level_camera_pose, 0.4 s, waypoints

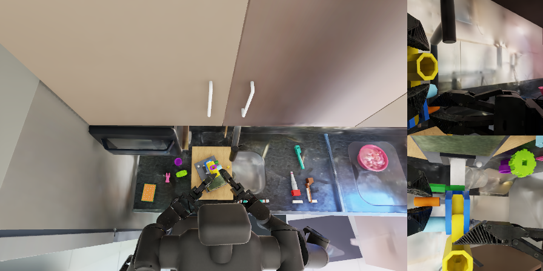R 109 1216 299, -62 -3 78, 0 -100 -4, 15. L 74 1135 252, 72 -2 69, 0 100 3, 51. Camera 1347, 1 92 39, 100 -1 0
R527804325438497578500400496015 L518784313572498569500600503051

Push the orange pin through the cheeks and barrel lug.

R525804324438496578500400496000
